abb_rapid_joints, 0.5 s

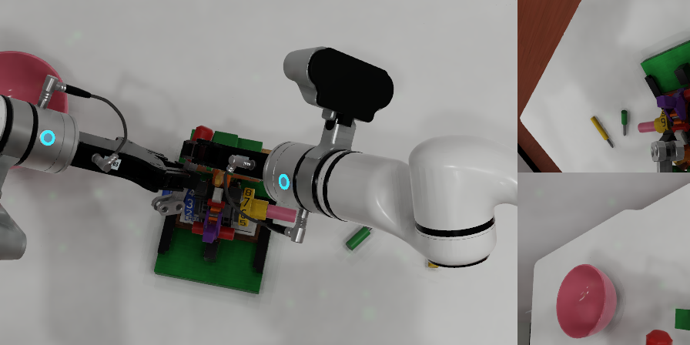R joints 62 81 26 103 -145 34 119, 388 45 207, 42 59 -69, -6 -74 -67, 18. L joints -91 -92 75 -50 100 82 -273, 370 63 195, -6 -73 -68, 63 50 -60, 18. Camera 102 9 1035, 30 -3 -95, -9 -100 0
T_ROB_R: MoveAbsJ [62.0,80.6,26.1,103.2,-144.7,33.5,119.0], vmax, fine, tool0;
T_ROB_R: g_MoveTo 17.7;
T_ROB_L: MoveAbsJ [-90.7,-92.3,74.6,-49.9,100.2,81.9,-272.5], vmax, fine, tool0;
T_ROB_L: g_MoveTo 18.3;

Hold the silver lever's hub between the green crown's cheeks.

T_ROB_R: g_MoveTo 0.0;
T_ROB_L: MoveAbsJ [-90.8,-88.0,76.5,-49.7,102.3,86.2,-272.8], vmax, fine, tool0;
T_ROB_L: g_MoveTo 17.1;
